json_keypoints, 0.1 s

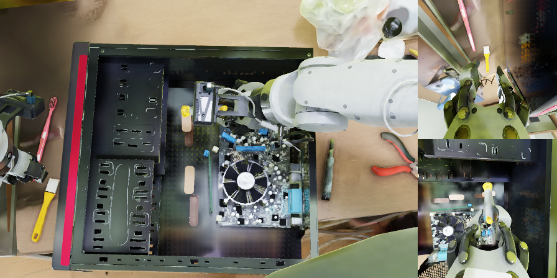R 487 -58 141, 33 55 -77, 93 -34 15, 19. L 480 296 115, -5 -10 -99, -53 -84 11, 33. Camera 196 47 1079, 25 -8 -96, -29 -96 0
{"right": {"points": [447.4, -124.7, 233.5, 468.3, -51.7, 138.6, 504.8, -65.3, 144.4]}, "left": {"points": [485.7, 307.3, 234.7, 465.5, 273.6, 118.3, 493.7, 317.6, 112.5]}}

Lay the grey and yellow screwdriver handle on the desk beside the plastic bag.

{"right": {"points": [432.7, -171.2, 266.9, 467.2, -105.5, 172.0, 485.2, -113.6, 175.1]}, "left": {"points": [485.8, 307.1, 234.7, 465.6, 273.4, 118.3, 493.8, 317.7, 112.5]}}
